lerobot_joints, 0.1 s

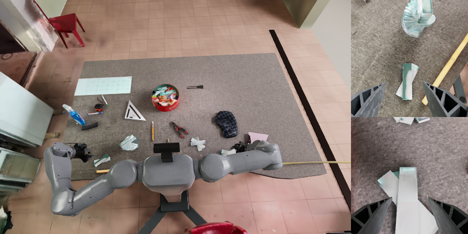R joints 4 -8 -71 -72 46 -37 36, 221 -443 33, 21 54 -82, 94 -35 1, 51. L joints 161 -28 -153 -87 -18 4 -76, 213 534 181, 28 -32 -90, -77 -63 -1, 50. Camera -194 -40 1360, 49 0 -87, -5 -100 -2
{"right_j1.pos": 3.7, "right_j2.pos": -7.7, "right_j3.pos": -71.1, "right_j4.pos": -71.7, "right_j5.pos": 46.5, "right_j6.pos": -37.2, "right_j7.pos": 36.0, "right_grip.pos": 62, "left_j1.pos": 160.7, "left_j2.pos": -28.3, "left_j3.pos": -152.7, "left_j4.pos": -86.5, "left_j5.pos": -18.3, "left_j6.pos": 4.4, "left_j7.pos": -75.7, "left_grip.pos": 60}

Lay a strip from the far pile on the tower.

{"right_j1.pos": 0.0, "right_j2.pos": -10.5, "right_j3.pos": -71.3, "right_j4.pos": -70.2, "right_j5.pos": 48.1, "right_j6.pos": -38.9, "right_j7.pos": 34.0, "right_grip.pos": 60, "left_j1.pos": 160.7, "left_j2.pos": -28.3, "left_j3.pos": -152.7, "left_j4.pos": -86.5, "left_j5.pos": -18.3, "left_j6.pos": 4.4, "left_j7.pos": -75.7, "left_grip.pos": 60}
